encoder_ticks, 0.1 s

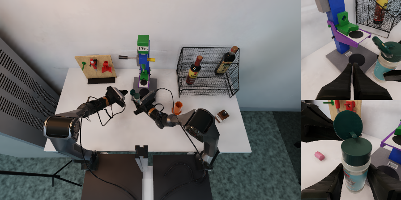R joints 52 111 -43 16 -45 -9, 323 60 122, 71 62 -35, 66 -75 0, 38. L joints -5 94 -33 62 -47 -30, 356 128 153, 63 -67 -40, -75 -65 -10, 0. Camera -110 0 965, 46 -2 -89, 0 -100 2
2637,3308,1557,2234,1538,1941,38,1996,3123,1668,2752,1513,1709,0

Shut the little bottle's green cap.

2676,3379,1585,2260,1451,1957,21,2019,3154,1706,2827,1477,1710,0
